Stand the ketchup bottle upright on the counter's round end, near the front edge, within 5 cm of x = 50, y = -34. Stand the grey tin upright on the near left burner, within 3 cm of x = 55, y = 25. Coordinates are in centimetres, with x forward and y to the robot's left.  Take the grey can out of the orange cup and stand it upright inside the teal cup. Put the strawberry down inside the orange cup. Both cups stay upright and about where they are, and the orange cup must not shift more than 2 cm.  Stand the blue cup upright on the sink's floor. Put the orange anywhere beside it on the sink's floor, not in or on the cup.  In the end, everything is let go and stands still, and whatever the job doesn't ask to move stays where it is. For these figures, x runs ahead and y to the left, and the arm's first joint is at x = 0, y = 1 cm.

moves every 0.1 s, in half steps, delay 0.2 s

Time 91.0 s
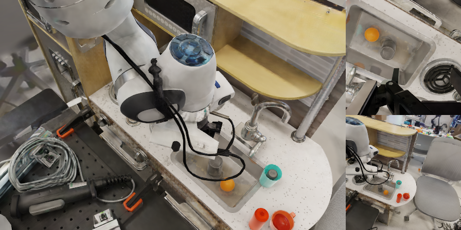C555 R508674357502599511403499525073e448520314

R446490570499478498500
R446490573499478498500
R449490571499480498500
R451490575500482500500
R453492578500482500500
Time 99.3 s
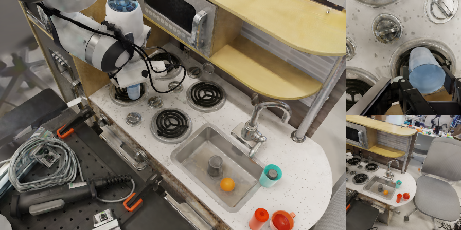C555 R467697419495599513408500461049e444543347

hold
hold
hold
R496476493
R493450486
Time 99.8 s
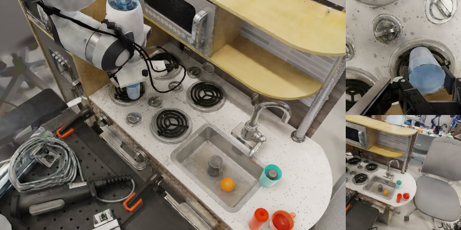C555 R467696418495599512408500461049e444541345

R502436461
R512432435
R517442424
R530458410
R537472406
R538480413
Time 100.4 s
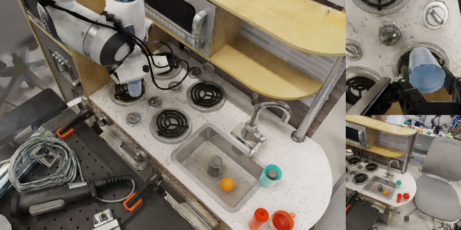C555 R471686412495599512407500462049e444535340

R542486415
R545490418
R544492423
R551494424
R554496427
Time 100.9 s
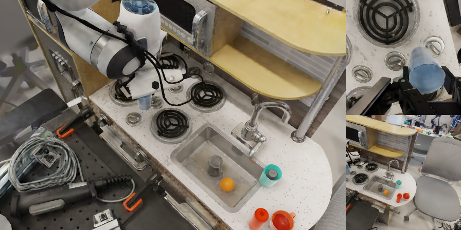C555 R480685396494599511407499462049e449530331

R555496433
R559500436
R563502438
R561502444
R565508446
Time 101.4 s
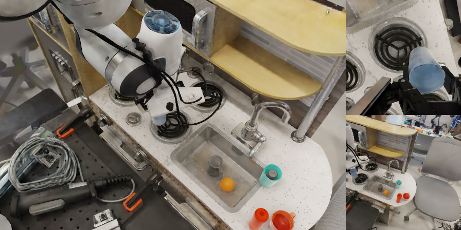C555 R492685383495599511407499462049e455529323

R568514449
R568518458
R575530466
R580542472
R581550478
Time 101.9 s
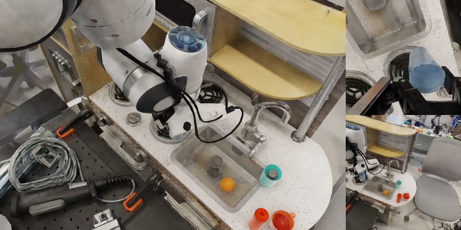C555 R505685371495599511407500462049e460531316

R574572491
R569588503
R557596511
R540608513
R528610510
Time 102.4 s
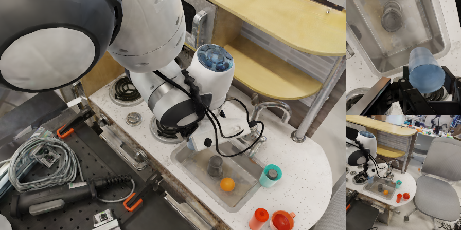C555 R516693368495599511407499462049e467539314

R520602508
R520592508
R520580508503496496490
R518568509502496495490
R518558509503496494490
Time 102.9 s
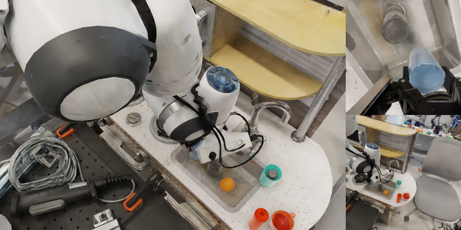C555 R517707368492599511408496462049e473551315

R517550507503498492490
R514544506503498492490
R513542504501498493490
R513540504502498495490
R509534500502498495490
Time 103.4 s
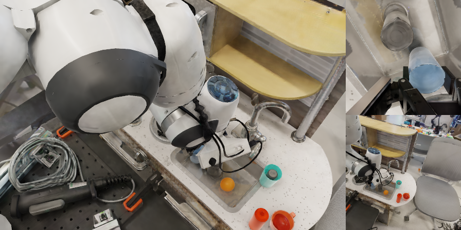C555 R518713369492599512408497462049e475556316

R503528496501498493490
R503524496501496493490
R503520496501496493490
R504518498502498495490
R504518498502498495490
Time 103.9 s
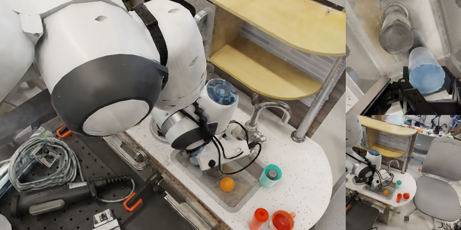C555 R518715369492599511408497462049e475558317

R504518498502498495490
R504518498502498495490
R504516498502498495490
R502514499
R500508500
hold
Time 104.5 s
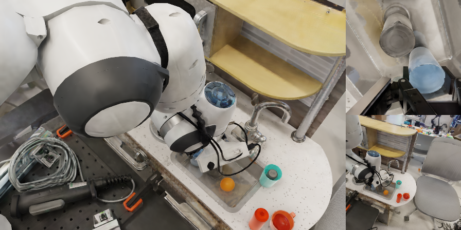C555 R518717368494599512408499461049e476559317

R503496501
hold
hold
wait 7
R499498498500500500522
R499498498500500500522
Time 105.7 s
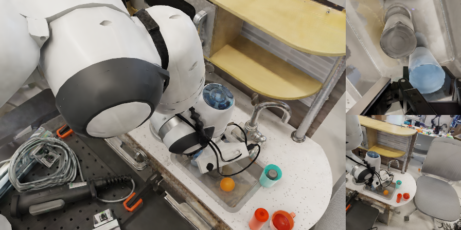C555 R519718368494599512408500461049e476560318

R499498498500500500522
R499498498500500500514
R497498499500500500506
hold
hold
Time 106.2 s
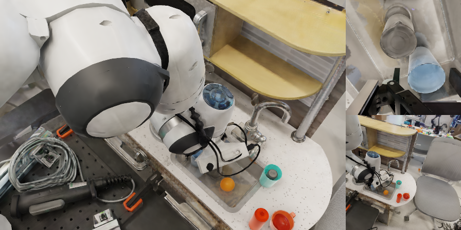C555 R519718368494599512408500461071e476559317

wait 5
R494478497
R493456495
R507432487505502502500
R520414483511504503500
R535428477513506507500
R539450471514506509500
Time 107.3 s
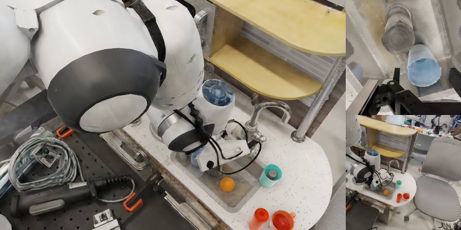C555 R520711368496599514408501461071e475556315

R536474474512504510500
R528490485512504510500
R520498499509502509500
R520504508509502509500
R520510512508502507500
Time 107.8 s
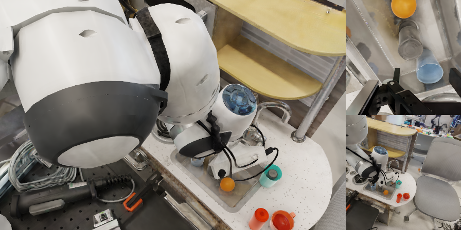C555 R527704361494598519407501463071e477551304

R522514511510504506500
R522518509510504506500
R524522508511504508500
R524522508511504508500
R522518511508504507500
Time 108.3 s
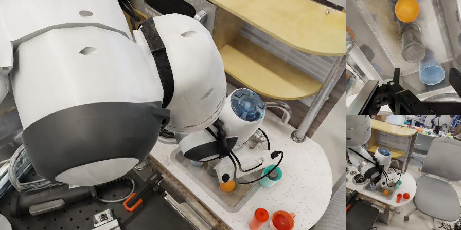C555 R529703360493597521407501464071e478552301

R516516514507504505500
R512514519507504505500
R508512520507502505500
R509512518507502505500
R510512515507502505500
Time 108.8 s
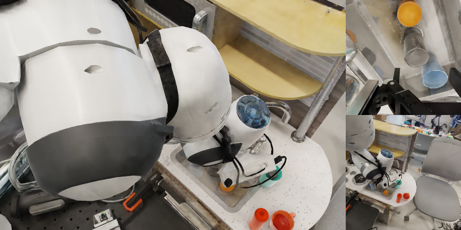C555 R530704359492597523407501464071e479554299

R511512512505502504500
R508510507
R505506504
R500502504
hold
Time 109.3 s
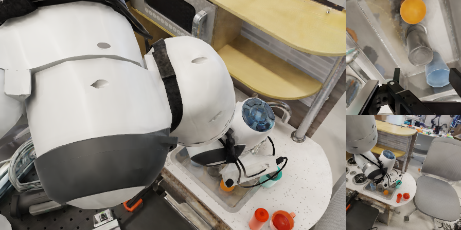C555 R532706361490596525406500465071e480556298

R497496499
R496496497
R498496496
R498496496
R498496496
R498496496
R498496496
R498496496
R504520498
R506538499
R509542500
R510554502
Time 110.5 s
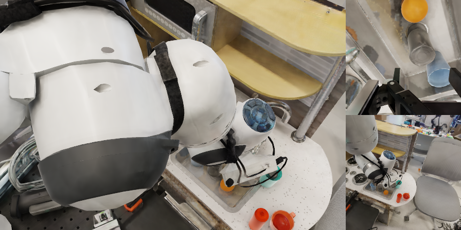C555 R531707361490596526406499465071e480558298

R511558503
R512558505
R512552505
R513546504
R513542504
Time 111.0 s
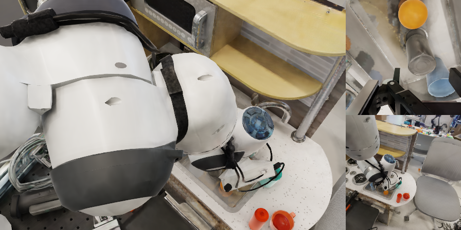C555 R531713361488596526406498465071e481562299

R513540504
R513536504
R508532503
R504526498
R504522498
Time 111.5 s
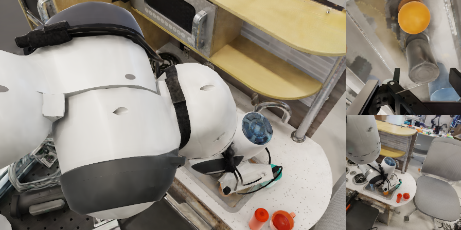C555 R531717361488596526406497465071e482566299

R506518499499500494500
R507518501499500494500
R507516501499500494500
R507516501499500494500
R507516501499500494500
R505516502
R503512501
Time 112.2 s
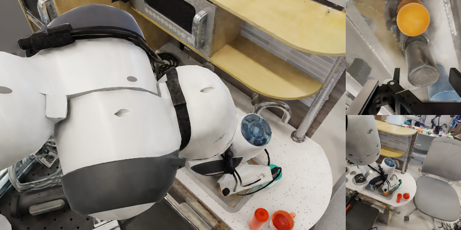C555 R531718361489596526406498466071e482567300

R503508501
R505502502
R507500501
R504498500
hold
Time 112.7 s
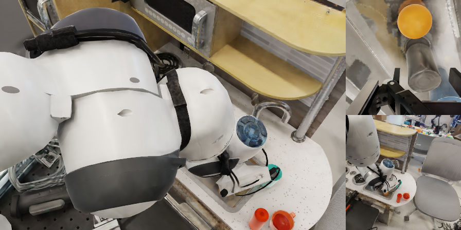C555 R531720361490596525406500465071e482568300

hold
hold
hold
R497500499501502502460
R497500499500500500460
R497500499500500500460
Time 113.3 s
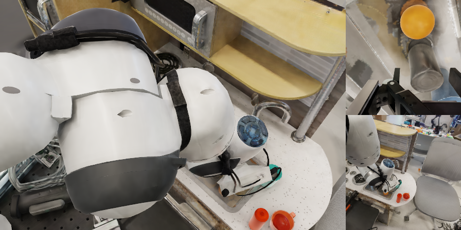C555 R532720361490596525406500465067e482568300

R497498499500500500460
R500498500500500500460
R497498499500500500460
R497498499500500500460
R497498499500500500460
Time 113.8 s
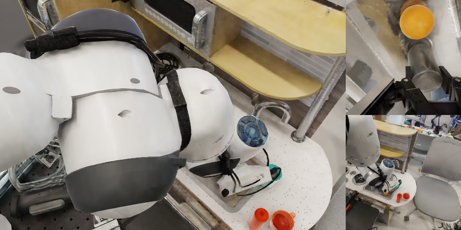C555 R532720361490596525406500465043e482567300

R497498499
R497498499
R497498499
R497498499
R495472498
R491444496
R491404496
R493370495
R478352505
R456350511
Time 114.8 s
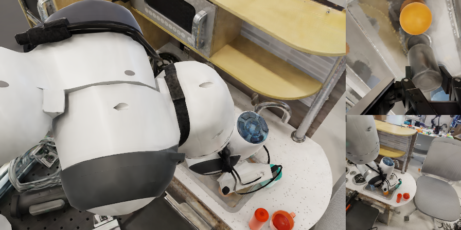C555 R532713362492596525406501466043e481562300

R431378524
R414408533498498505490
R413436536498498505490
R412456539
R416464541
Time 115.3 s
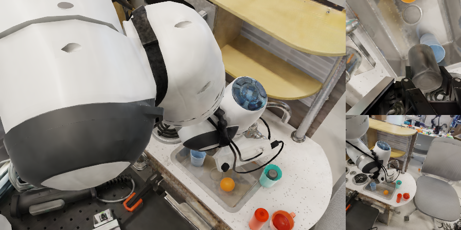C555 R524693367491596526406500465043e475546300

R423468542
R422470545502500499490
R420470546
R424470544
R425472546
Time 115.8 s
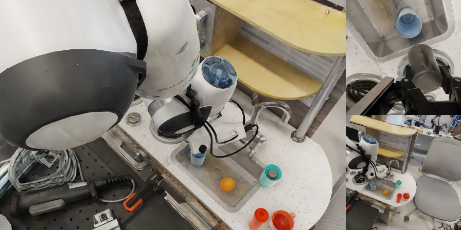C555 R508691376489596525407499463043e471540305

R425474550
R429476550
R433478557499500498490
R435478561
R443480559
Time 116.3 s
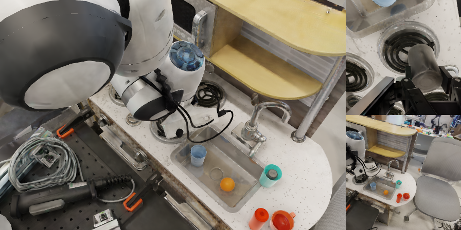C555 R493689386488596525407499463043e467537312

R447482563
R450484564
R454486564
R457488569
R461490577501500497490
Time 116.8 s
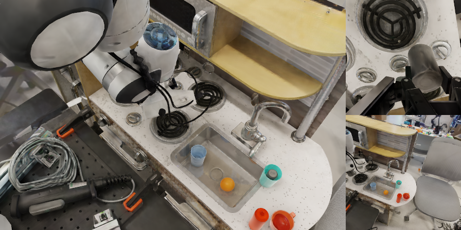C555 R480688398488596525408498462042e462537321

R467490576
R467494580
R464502584
R464508582
R460518584
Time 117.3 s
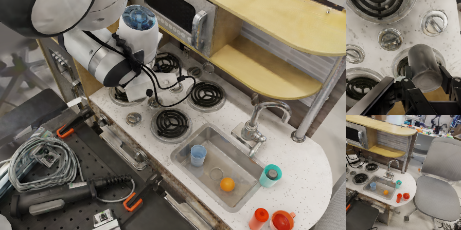C555 R471687410488596525408499461042e456537330

R461526581
R468528573
R482536561500502500490
R493540548
R502542539
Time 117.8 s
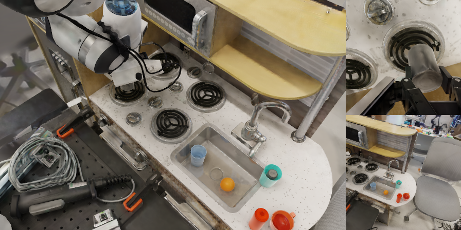C555 R461690422489596525408499460042e451540339

R506538533
R508534528
R507530523
R508526520
R509522518
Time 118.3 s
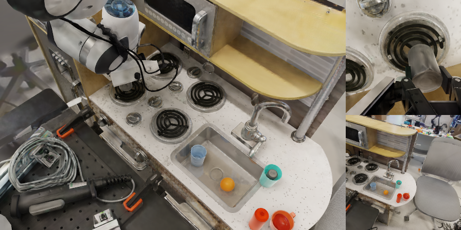C555 R460695426488596524408499460042e450545343

R506516512
R504512507
R504508507
R504506507
R504504507
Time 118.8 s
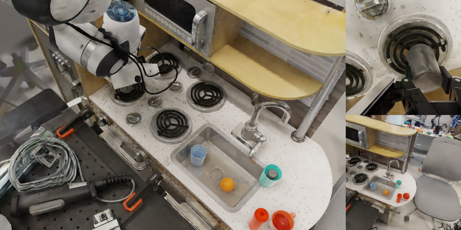C555 R460698426488596524408498461042e451547344

R504504507
R504504507
R503504505
R503502505
R503502505
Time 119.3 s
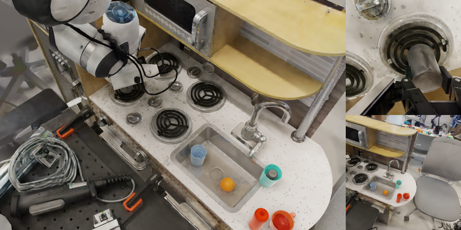C555 R460698426489596525408499462042e451548344

R505500504
R504500503
hold
hold
hold
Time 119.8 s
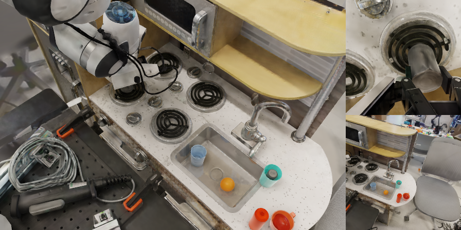C555 R461698427489596525408500462042e450548345

hold
R499500498500498500522
R499500498500498500522
R499500498500500500522
R499500498500500500514
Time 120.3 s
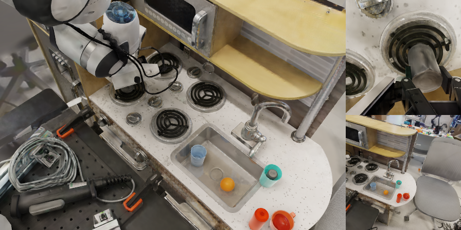C555 R461698427489596525408500461050e450548345

R499500498500500500505
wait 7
R497474495
R497448490
R501412484
R504378478
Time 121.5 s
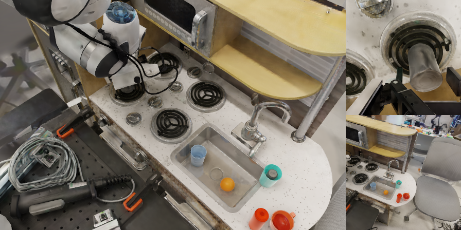C555 R461698427489596525408500461064e450546344

R516362460
R522360443
R530378435495500503500
R533398433495500503500
R518434448
